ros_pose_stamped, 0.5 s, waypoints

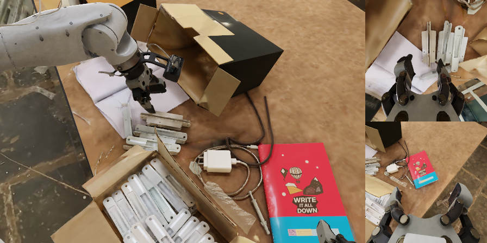R 458 -338 260, 79 22 -57, 29 -96 2, 121. L 558 193 85, 19 -33 -93, -88 -48 -1, 57. Camera 196 -203 714, 46 37 -81, 63 -78 0
right_pose: {position: {x: 0.4576, y: -0.3384, z: 0.2596}, orientation: {x: -0.876, y: -0.135, z: -0.459, w: 0.057}}
right_gripper: {position: 0.1206}
left_pose: {position: {x: 0.5584, y: 0.1929, z: 0.0853}, orientation: {x: 0.843, y: -0.502, z: 0.169, w: 0.094}}
left_gripper: {position: 0.0568}

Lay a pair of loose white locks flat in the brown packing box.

left_pose: {position: {x: 0.5691, y: 0.1656, z: 0.0262}, orientation: {x: 0.845, y: -0.499, z: 0.165, w: 0.095}}
left_gripper: {position: 0.0582}
